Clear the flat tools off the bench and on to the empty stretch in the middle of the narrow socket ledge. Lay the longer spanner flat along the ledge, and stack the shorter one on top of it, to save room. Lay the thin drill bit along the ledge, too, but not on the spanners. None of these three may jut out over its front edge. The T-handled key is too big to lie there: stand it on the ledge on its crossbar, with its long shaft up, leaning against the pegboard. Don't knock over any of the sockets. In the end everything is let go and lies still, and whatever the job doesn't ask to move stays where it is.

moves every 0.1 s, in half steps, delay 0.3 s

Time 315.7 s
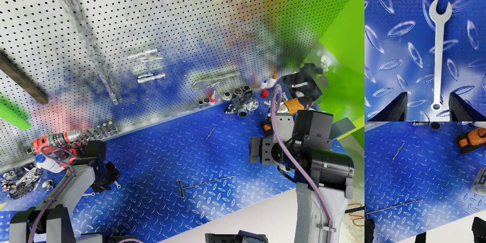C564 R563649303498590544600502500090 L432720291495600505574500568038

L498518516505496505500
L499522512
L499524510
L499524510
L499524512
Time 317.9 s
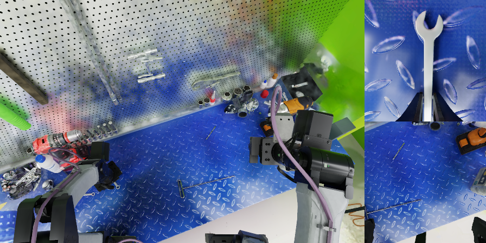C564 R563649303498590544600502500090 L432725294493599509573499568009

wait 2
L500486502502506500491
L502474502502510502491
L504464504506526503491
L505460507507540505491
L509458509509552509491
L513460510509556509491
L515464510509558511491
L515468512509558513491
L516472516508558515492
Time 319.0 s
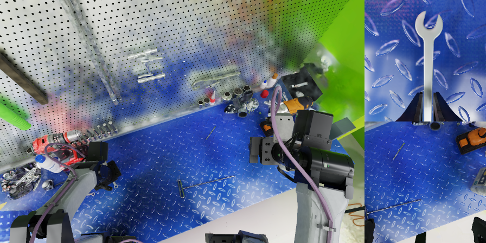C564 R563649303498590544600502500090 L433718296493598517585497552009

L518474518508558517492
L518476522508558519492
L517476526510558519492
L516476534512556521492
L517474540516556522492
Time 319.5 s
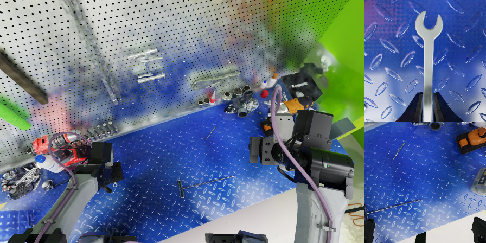C564 R563649303498590544600502500090 L437713297493597524597501523009

L519472548518556522492
L518470554520556522492
L518472556522554523492
L519470561522554523492
L519470565521554525492
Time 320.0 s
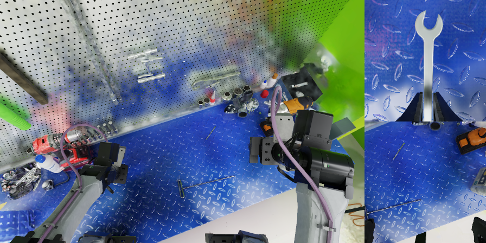C564 R563649303498590544600502500090 L442712300492595529598512486009

L519472565521554525492
L518474567521554527492
L520476567521554529492
L520476569521554529492
L520476571521552529492
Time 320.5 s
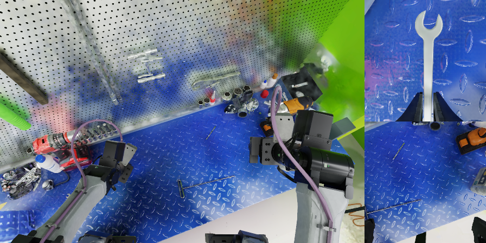C564 R563649303498590544600502500090 L445710305492592538588525460009

L518474571521552531492
L520474573521552531492
L520474571521550531492
L520474573522550533492
L519474575522548533492
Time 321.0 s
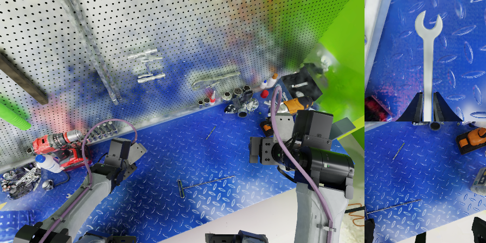C564 R563649303498590544600502500090 L449709312491588547563542435009

L521474577522548533492
L523476595520534522492
L527478610516522514492
L528478620515512506492
L525478600514506502492
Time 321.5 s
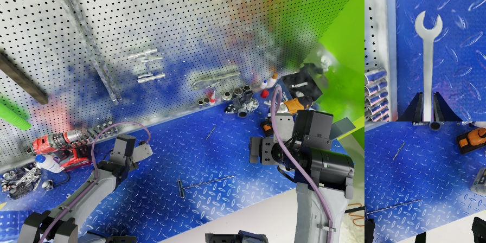C564 R563649303498590544600502500090 L451709319490584554537553424009

L515488582512504501492
L508498569510502501492
L505504565508502501492
L505502561508502499492
L501496557510502499492
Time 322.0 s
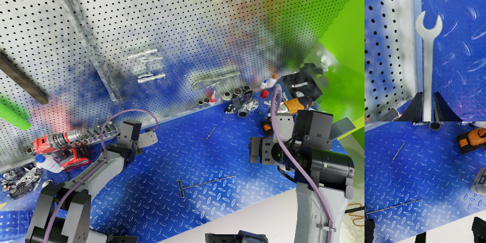C564 R563649303498590544600502500090 L455709334490582557529557423009

L500494552510502497492
L502494549510502497492
L503496547510500497492
L502496549510500497492
L502496549510500497492
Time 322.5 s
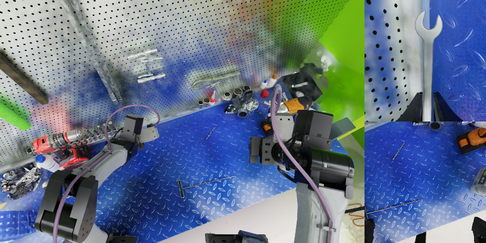C564 R563649303498590544600502500090 L455711340489582557528557423009

L503494543508502497492
L502492536508502497492
L502490532508502497492
L502492530508500497492
L503492529508500497492
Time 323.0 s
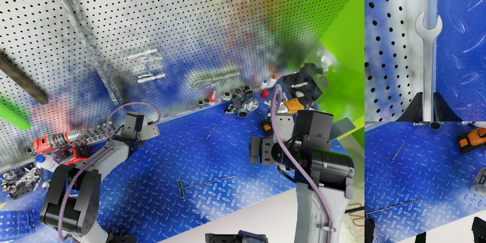C564 R563649303498590544600502500090 L455712343489581557527558423009

L503492529508500497492
L503492529508502497492
L503492529508502497492
L503492529508502497492
L503492529508500497492
L503494529508500497492
L503494525506500497492
L502494520506500497492
L502494520506500497492
L502494520506500497492
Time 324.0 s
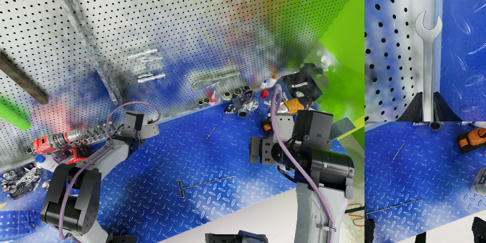C564 R563649303498590544600502500090 L455712344489581558527558424009

L502494518
L502496518
L502496518
L502496518
L502496516
L502496516
L502496514
L504496515
L504496515
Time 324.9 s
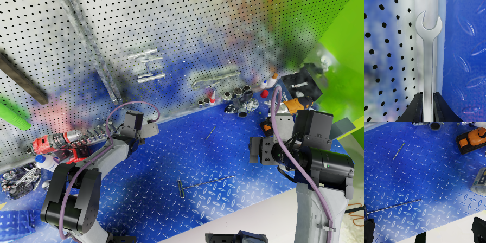C564 R563649303498590544600502500090 L455711345489580559528559424009

L503496510
L501496508
L501496506
L501498506
L501500512
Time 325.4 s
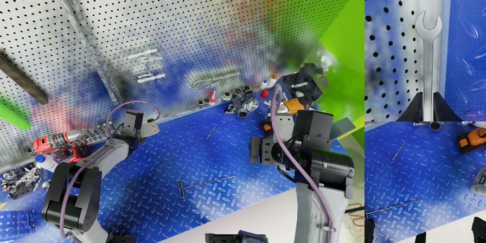C564 R563649303498590544600502500090 L455711346490580559528560425009

L498506516
L498510520
L495510522
L497510522
L497508524
L500504518
L500504518502500500492
L500506516
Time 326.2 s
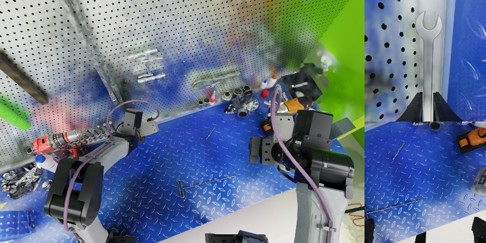C564 R563649303498590544600502500090 L454714348489580559529559425009

L500506516
L497510512
L496512514502498500492
L496508514
L499504512
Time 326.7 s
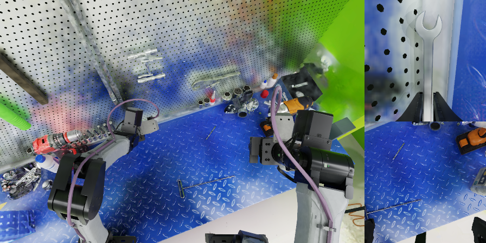C564 R563649303498590544600502500090 L454715350489580559529559425009

L499500508
L499500506
L499500506
L500498504
hold
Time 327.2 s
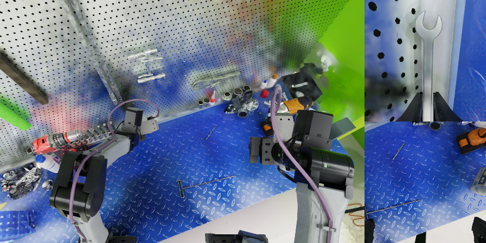C564 R563649303498590544600502500090 L454717351489580559529560425009

hold
hold
L500500500500500498514
L500500500500500498508
L498500500500500500506
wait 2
